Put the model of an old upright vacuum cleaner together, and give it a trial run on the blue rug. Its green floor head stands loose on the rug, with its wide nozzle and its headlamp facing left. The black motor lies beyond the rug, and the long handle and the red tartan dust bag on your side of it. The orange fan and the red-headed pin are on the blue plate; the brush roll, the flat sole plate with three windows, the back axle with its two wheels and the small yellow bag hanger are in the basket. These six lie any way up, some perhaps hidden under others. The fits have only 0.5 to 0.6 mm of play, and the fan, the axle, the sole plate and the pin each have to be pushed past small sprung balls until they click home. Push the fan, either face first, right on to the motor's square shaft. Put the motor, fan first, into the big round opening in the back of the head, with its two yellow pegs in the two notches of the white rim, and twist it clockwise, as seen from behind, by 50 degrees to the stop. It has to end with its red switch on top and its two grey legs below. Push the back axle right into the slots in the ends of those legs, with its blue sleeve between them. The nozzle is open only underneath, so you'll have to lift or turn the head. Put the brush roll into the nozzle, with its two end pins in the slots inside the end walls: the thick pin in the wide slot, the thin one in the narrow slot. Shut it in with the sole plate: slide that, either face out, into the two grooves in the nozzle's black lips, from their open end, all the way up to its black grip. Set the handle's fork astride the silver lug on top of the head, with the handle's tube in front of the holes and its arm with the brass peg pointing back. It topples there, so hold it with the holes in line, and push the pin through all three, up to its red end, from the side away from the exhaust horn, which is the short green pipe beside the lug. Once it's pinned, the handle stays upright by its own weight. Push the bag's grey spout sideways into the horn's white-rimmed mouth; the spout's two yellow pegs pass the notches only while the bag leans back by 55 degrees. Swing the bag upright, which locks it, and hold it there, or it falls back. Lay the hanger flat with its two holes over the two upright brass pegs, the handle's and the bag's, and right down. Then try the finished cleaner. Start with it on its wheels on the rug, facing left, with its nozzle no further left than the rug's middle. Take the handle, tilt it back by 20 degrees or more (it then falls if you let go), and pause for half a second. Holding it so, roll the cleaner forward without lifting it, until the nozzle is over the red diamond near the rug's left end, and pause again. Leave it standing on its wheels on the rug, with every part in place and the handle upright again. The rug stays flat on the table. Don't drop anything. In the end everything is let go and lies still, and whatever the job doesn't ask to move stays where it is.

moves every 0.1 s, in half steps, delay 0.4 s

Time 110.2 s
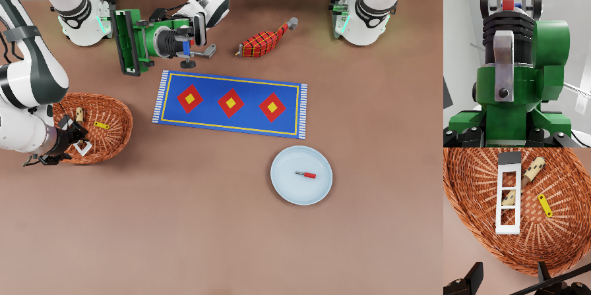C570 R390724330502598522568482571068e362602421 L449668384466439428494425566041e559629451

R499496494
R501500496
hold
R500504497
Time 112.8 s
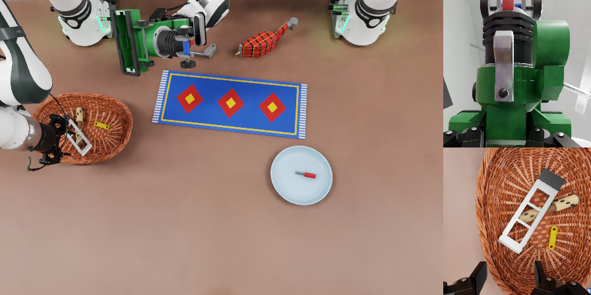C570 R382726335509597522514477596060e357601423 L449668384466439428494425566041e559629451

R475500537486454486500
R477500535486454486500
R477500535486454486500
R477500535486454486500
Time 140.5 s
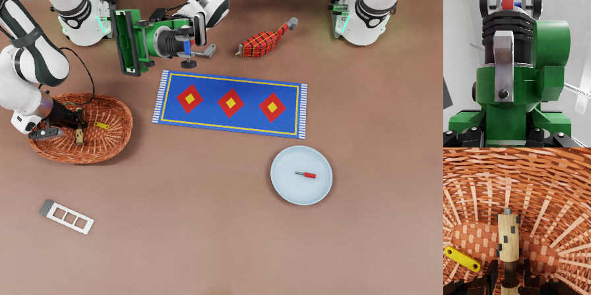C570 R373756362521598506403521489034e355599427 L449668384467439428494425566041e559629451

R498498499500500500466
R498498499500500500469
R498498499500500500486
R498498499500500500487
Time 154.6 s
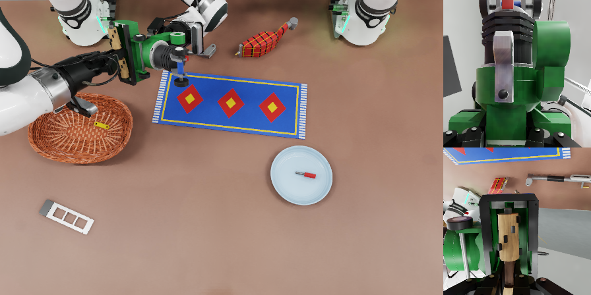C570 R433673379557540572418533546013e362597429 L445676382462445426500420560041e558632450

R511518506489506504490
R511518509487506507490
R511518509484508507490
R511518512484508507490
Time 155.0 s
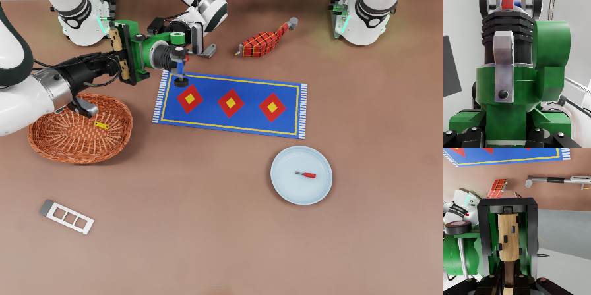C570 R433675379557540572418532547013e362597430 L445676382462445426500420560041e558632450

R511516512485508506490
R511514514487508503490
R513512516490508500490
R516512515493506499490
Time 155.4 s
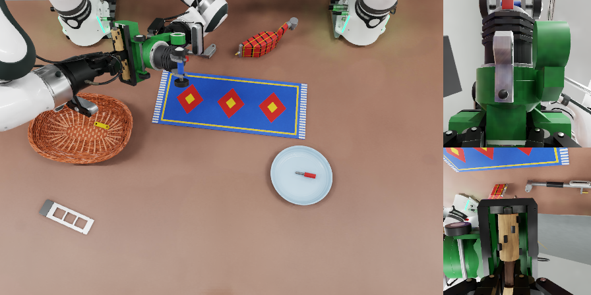C570 R434675379557544570418532547013e363596432 L445677382462445426499420560041e558632450

R519512518495506496490
R520512516497506495490
R522514518498506493490 L501500496
R523516519498504493490 L501500496
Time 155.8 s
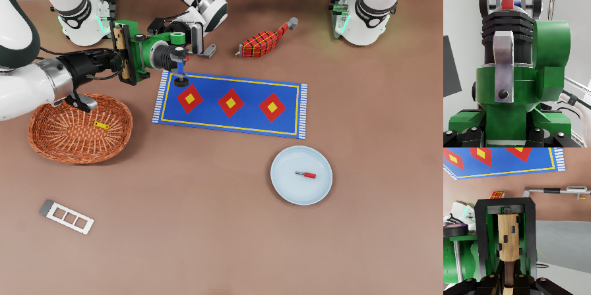C570 R434676380555550567417530546013e366594436 L445676382462445426500420560041e558632450

R524518522497504495490 L501498496
R524516522497504495490 L502498494
R525516520497504495490 L502498494
R522514518497504495490 L501498493
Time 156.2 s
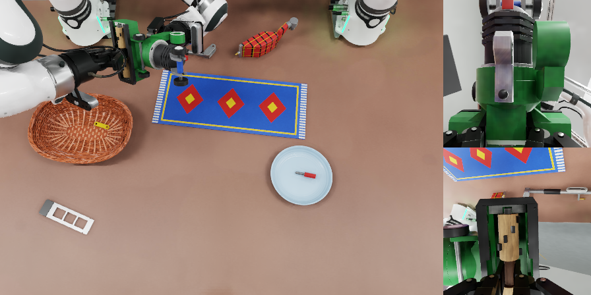C570 R435677381555551566417530547013e366594438 L445677382462445426500420560041e557632450

R517510514497506495490 L499498494
R514508509497506495490 L501500496
R511508509497506495490
R508506506497504495490
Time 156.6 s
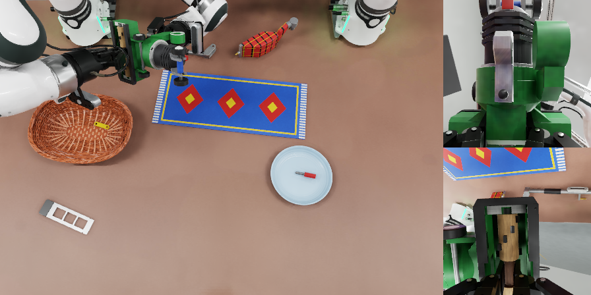C570 R436678383555550567417530546013e367593438 L445676382462445426500420560041e557632450

R505504507
R505504507
R503504505
R503502505
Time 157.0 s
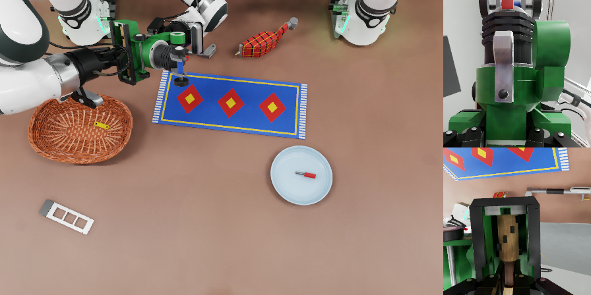C570 R437678383557550565418531548013e367593439 L445676382462445426500420560041e557632450

R505502504
R505500504
R505500504
R505500504
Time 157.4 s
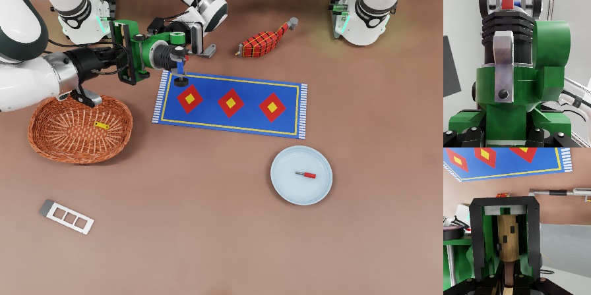C570 R437679383559550564419533549013e368593441 L445676382462445426500420560041e557632450

R505500504
R505500504
R505500504
R505500504
R505500504
R505502504497500503490
R505504504495502506490
R505506504491504508490
R505508504490506510490
R505506504491504508490
R505506504494504508490 L500498497
R505504504496502505490 L500496497
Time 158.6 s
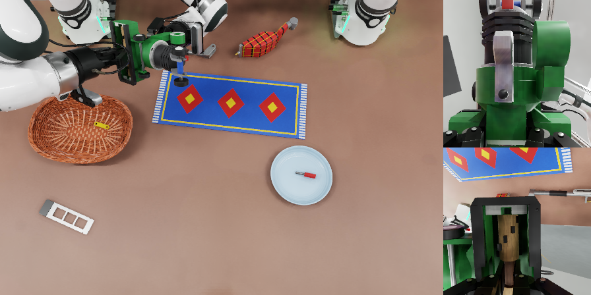C570 R437679384558551563419533548013e368593442 L445677382462445426500420560041e557632450

R505504504 L500496497
R505504504 L500496497
R505504504 L500496497
R505504504 L500496497
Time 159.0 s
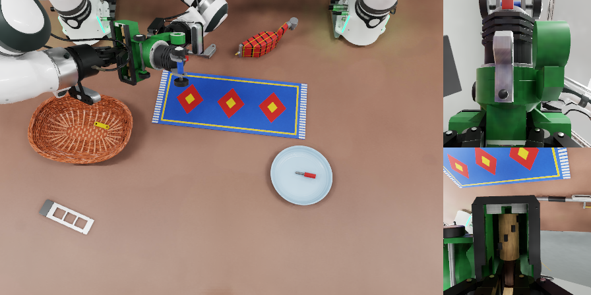C570 R437679384558555560418533548013e370592445 L445677382462445426499420560041e557632450

R505504504 L500496497
R505504504 L500496497
R505504504 L500496497
R505504504 L500496497
R505504504 L500496497
R505504504 L500496497
R505504504502502501514 L500496497
R505504504502502501506 L500496497
R505504504502502501506 L500496497
R502504504
R502504504
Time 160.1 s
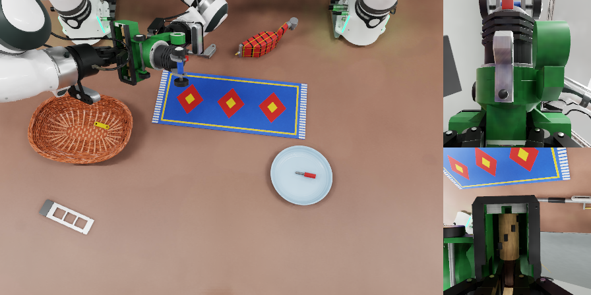C570 R437679384558556560418533548013e370592445 L445677382462445426499420560041e557632450

R502504504
R502504504
R502504504
R502504504
R502504504
R502504504
R502504504
R499500502
R497498497
R488490490
R480482481
R467468468
R454458455 L502502504
R435458437496498502500 L502506507
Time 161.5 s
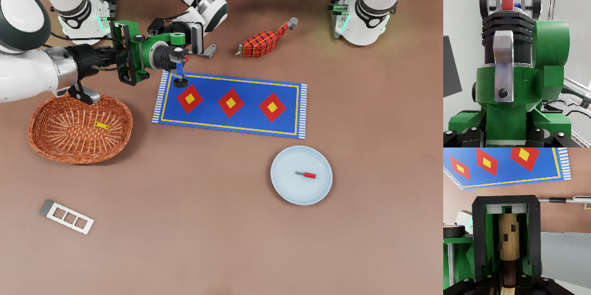C570 R437679383558556559419533548018e370592446 L445677382462445426499420560041e558632450

R418460423493496499500 L504516508
R424470428494496501500 L504522511
R419492426487492494500 L506534487508496496490
R414514422480490489500 L509544464516492500490
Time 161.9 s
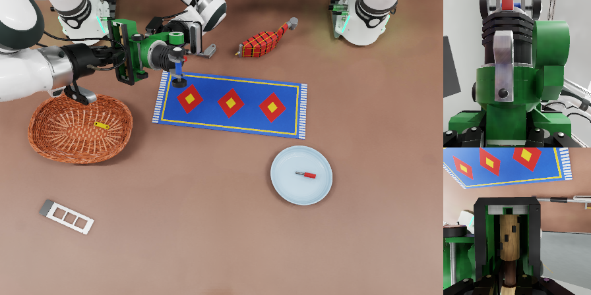C570 R436676381559556559419535548019e370592445 L445674380463445425501420559041e558631450

R422520428480490489500 L507544457518490500490
R420530424476490488500 L503542443522488502490
R420538421469488488500 L499542435523488506490
R427536425470488489500 L495538439522488508490
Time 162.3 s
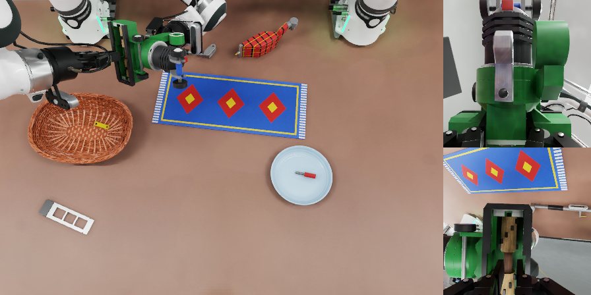C570 R428673374559559556419539544019e368592444 L445675380463446424499419558041e558631449

R423540424469488490500 L493542435524488509490
R420542421468488489500 L493546435525486507490
R423538427471488492500 L491544441522488508490
R419542426469488490500 L490532461515492507490
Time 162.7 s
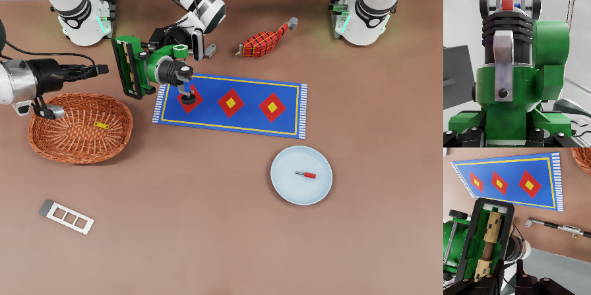C570 R420678367561561550421551534019e365593441 L448680371468454417496413550041e558632447

R415544423466486491500 L488522480507496504490
R422540428469488493500 L487516494
R420544427469486493500 L486514501
R417546425467486493500 L486514504
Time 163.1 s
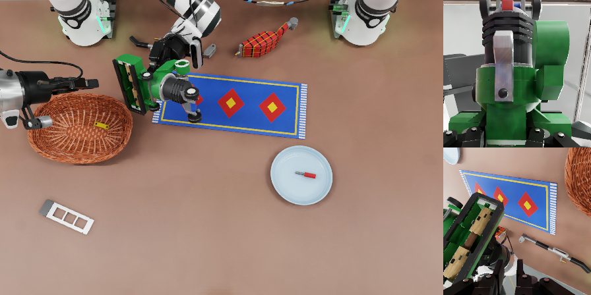C570 R412685360562565543423560520019e363593438 L449685362475463411496408540041e558634444

R423542430471486494500 L487512503
R419544429469486493500 L489512501
R414546425468484495500 L493508499
R419540429470486496500 L497504497
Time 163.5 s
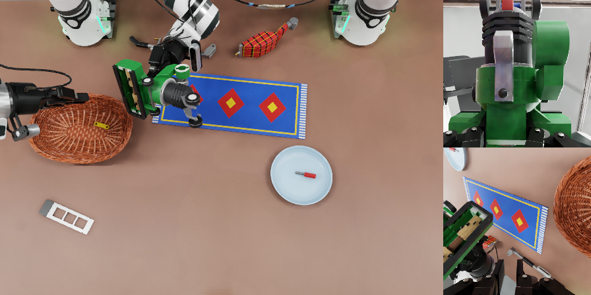C570 R404691353563569536425566504019e360595436 L449686360476464410496408538041e557635443

R417542427470486496500
R415544423467484496500
R420540427470486496500
R419544426468486498500
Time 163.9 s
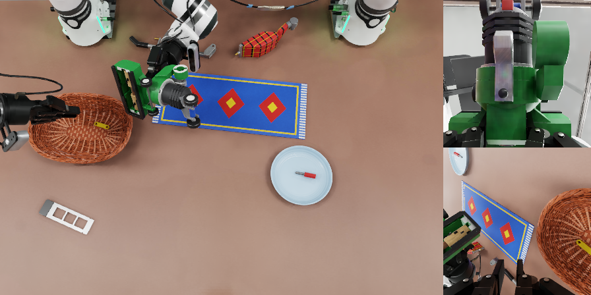C570 R396698346563572528428568486019e357596433 L447687361476464410497407537041e556637443

R414548425467484499500
R419544429470484499500
R417544427470484499500
R413546424467484499500
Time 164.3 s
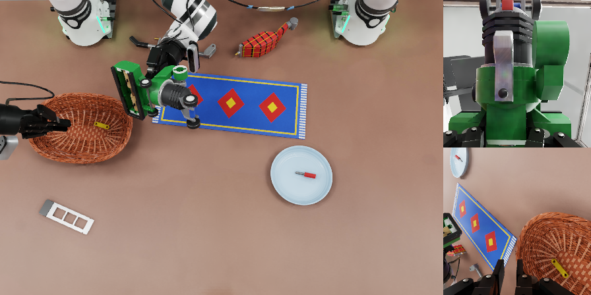C570 R388704339563575520432566469019e353598430 L447687360477464409496407537041e556637442

R419542429469486500500
R414546428469484500500
R413548426467482502500
R419544429470484502500e457538457
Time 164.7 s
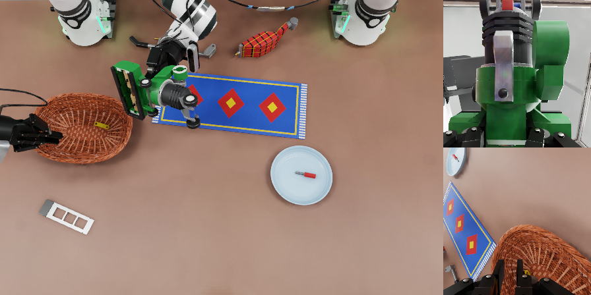C570 R381711331563577512435560453019e350600427 L447687360477464409496407537041e556637442

R417546427469484503500
R414550425466484503500
R424546428469486503500
R424548425469484503500
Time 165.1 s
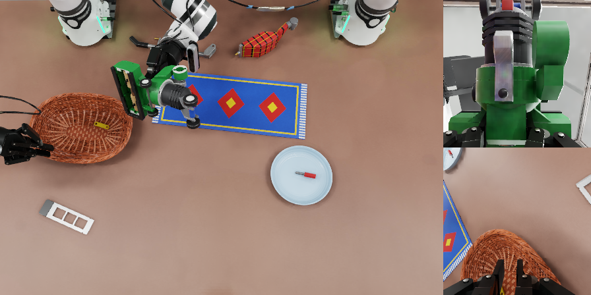C570 R372717324562579504440550438019e346603423 L447687360477464409496407537041e556637442

R421550423467484502500
R423544427470486502500
R416548426469484503500
R417548427471486504500
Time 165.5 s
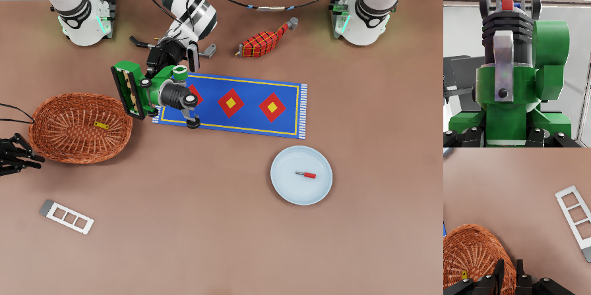C570 R364723317560580496445537425019e342606420 L447687360477464409496407537041e556637442

R420546430471486504500
R435534444479490504500
R441530449482492503500
R445524453485494503500
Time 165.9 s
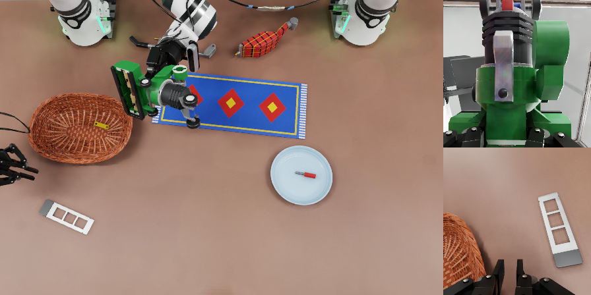C570 R356730310558580489452523416019e338610416 L447687360477464409496407537041e556637442

R447522454485494503500
R447520457487494503500
R449520461489496501500
R452518464489498501500
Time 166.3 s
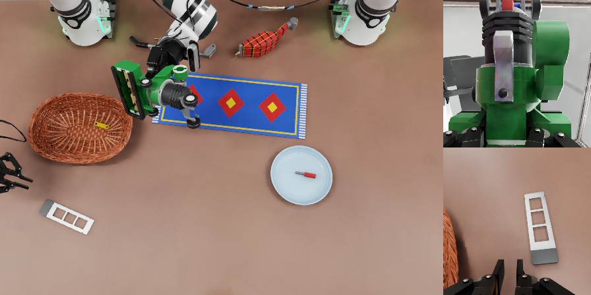C570 R350735305557580483457512411019e334614413 L447687361477465409496407537041e556637443

R454518465489498501500
R457518465490498500500
R457516465490498500500
R460512467493500499500
